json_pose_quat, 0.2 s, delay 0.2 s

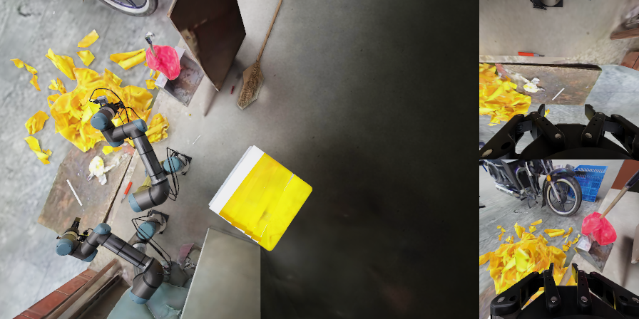R 380 -497 693, 34 -45 -83, -84 -53 -6, 44. L 375 314 612, 46 2 -89, -2 100 1, 88. Camera -464 -387 2109, 1 -4 -100, -94 -35 0
{"right": {"position": [0.380, -0.497, 0.693], "rotation": [0.117, 0.834, -0.468, 0.268], "gripper": 0.044}, "left": {"position": [0.375, 0.314, 0.612], "rotation": [0.235, -0.010, 0.972, 0.009], "gripper": 0.088}}

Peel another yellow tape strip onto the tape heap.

{"right": {"position": [0.209, -0.555, 0.742], "rotation": [0.136, 0.780, -0.569, 0.222]}}
